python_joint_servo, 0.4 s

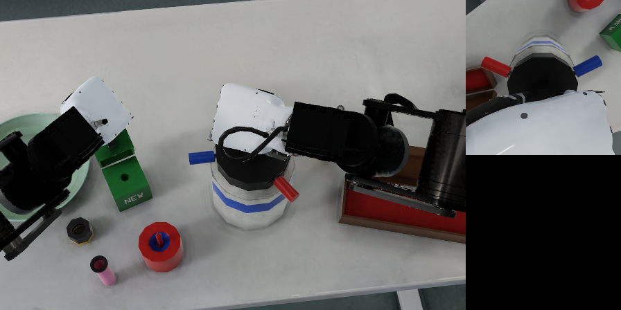R joints 86 -12 -4 72 -119 18 2, 476 3 166, 11 -3 -99, 46 89 2, 34, tips -27 115 187, -32 172 207, -38 125 157, -59 130 148, -79 136 140. L joints -69 33 -6 -75 126 -26 4, 516 230 135, 9 29 -95, 81 -58 -10, 44, tips 9 110 196, 11 186 203, 23 127 151, 45 133 145, 66 138 140. Camera 82 64 888, 47 -4 -88, -8 -100 0
right.servo_j([1.508, -0.217, -0.072, 1.263, -2.081, 0.321, 0.029])
right.gripper.move(0.034)
right.move_thumb(-0.027, 0.115, 0.187)
right.move_index(-0.032, 0.172, 0.207)
right.move_middle(-0.038, 0.125, 0.157)
right.move_ring(-0.059, 0.130, 0.148)
right.move_little(-0.079, 0.136, 0.140)
left.servo_j([-1.200, 0.577, -0.111, -1.306, 2.196, -0.447, 0.070])
left.gripper.move(0.044)
left.move_thumb(0.009, 0.110, 0.196)
left.move_index(0.011, 0.186, 0.203)
left.move_middle(0.023, 0.127, 0.151)
left.move_ring(0.045, 0.133, 0.145)
left.move_little(0.066, 0.138, 0.140)

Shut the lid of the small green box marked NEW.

right.servo_j([1.549, -0.240, -0.054, 1.289, -2.059, 0.356, 0.047])
right.gripper.move(0.041)
right.move_thumb(-0.027, 0.115, 0.186)
left.servo_j([-1.185, 0.624, -0.115, -1.455, 2.160, -0.499, 0.169])
left.gripper.move(0.050)
